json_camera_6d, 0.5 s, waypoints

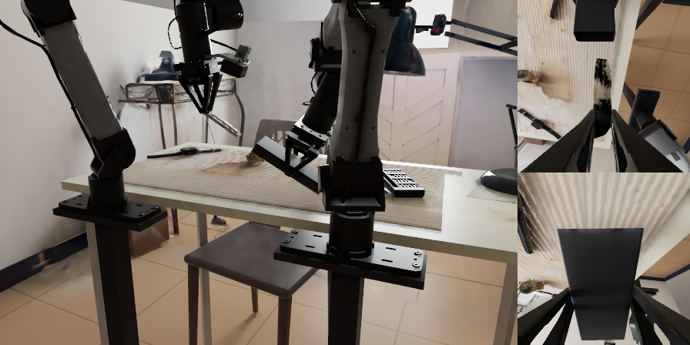R 74 -17 828, -40 81 43, -30 32 -90, 71. L -108 -137 833, 12 95 29, -29 31 -90, 25. Camera 279, 0 -96 -27
{"right": {"position": [0.074, -0.017, 0.828], "rotation": [0.867, 0.485, -0.117, -0.302, 0.324, -0.896], "gripper": 0.071}, "left": {"position": [-0.108, -0.137, 0.833], "rotation": [0.949, -0.024, -0.315, -0.293, 0.309, -0.905], "gripper": 0.025}}

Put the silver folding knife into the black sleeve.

{"right": {"position": [0.069, -0.016, 0.822], "rotation": [0.852, 0.511, -0.114, -0.305, 0.308, -0.901], "gripper": 0.030}, "left": {"position": [-0.103, -0.141, 0.830], "rotation": [0.945, -0.048, -0.323, -0.293, 0.319, -0.902], "gripper": 0.000}}
